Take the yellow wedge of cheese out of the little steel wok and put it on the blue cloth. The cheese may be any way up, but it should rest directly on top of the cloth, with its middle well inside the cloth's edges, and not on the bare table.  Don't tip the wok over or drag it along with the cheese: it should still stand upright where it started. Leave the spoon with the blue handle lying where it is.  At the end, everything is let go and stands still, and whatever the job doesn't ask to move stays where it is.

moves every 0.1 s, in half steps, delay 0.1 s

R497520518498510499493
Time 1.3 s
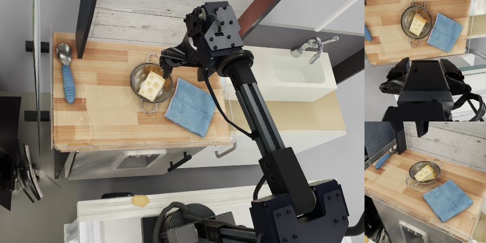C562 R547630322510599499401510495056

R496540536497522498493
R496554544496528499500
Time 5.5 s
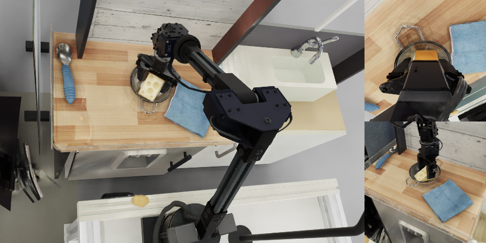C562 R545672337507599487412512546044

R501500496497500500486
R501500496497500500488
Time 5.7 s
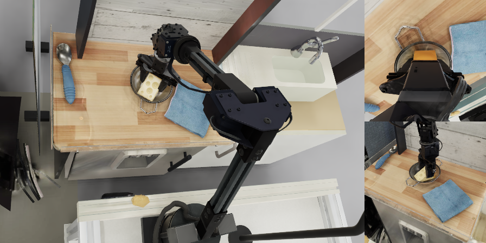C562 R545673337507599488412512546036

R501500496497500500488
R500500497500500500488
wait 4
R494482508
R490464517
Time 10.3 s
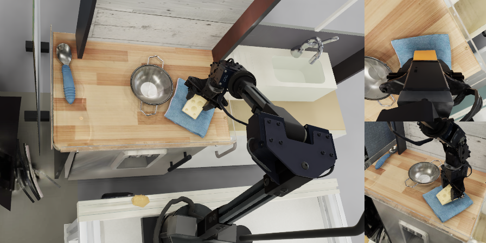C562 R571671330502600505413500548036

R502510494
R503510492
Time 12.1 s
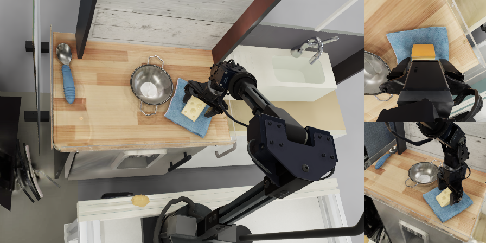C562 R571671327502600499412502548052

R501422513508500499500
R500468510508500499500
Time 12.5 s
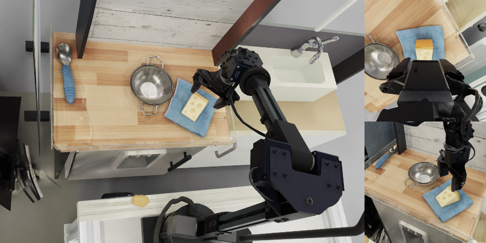C562 R570658327501600500413501548052

R500490503
R500492503
R500494503
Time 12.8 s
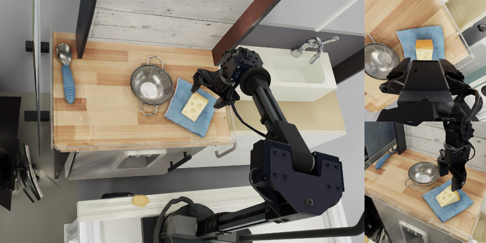C562 R570658327501600501413501548052

R500494503
hold
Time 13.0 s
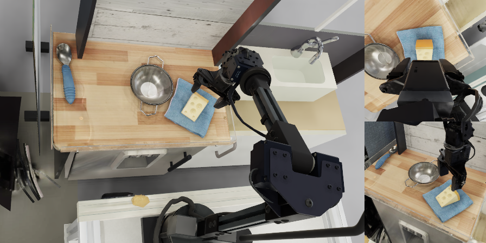C562 R570657327501600501413501548052

hold
hold
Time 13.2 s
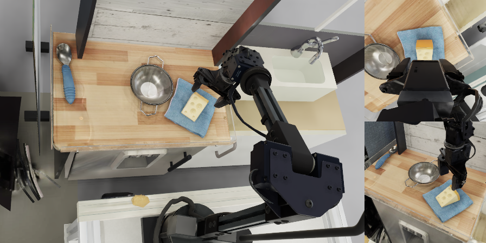C562 R571657328501600501413500548052

hold
hold
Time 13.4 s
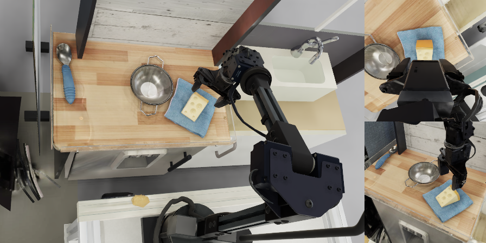C562 R571657328501600501413501548052

hold
hold
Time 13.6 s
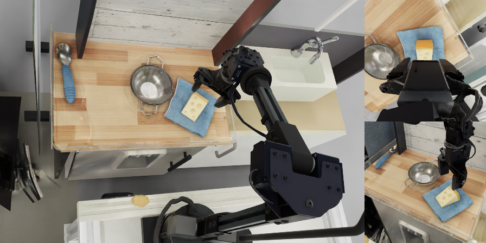C562 R571657328501600501412501548052

hold
hold
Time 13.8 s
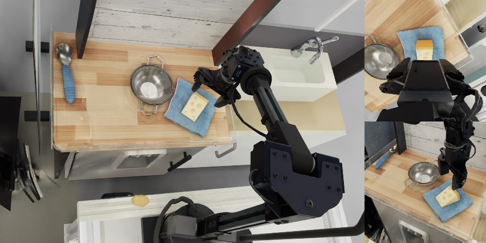C562 R571657328501600501412501548052

hold
hold
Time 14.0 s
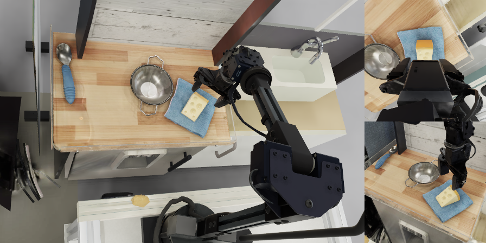C562 R571657328501600501412501548052

hold
hold
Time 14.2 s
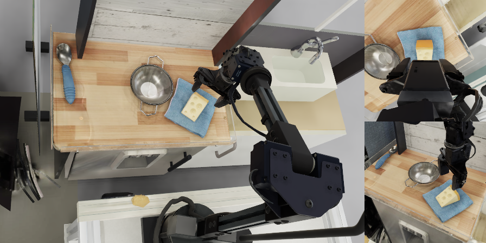C562 R571657328501600501412501548052

done
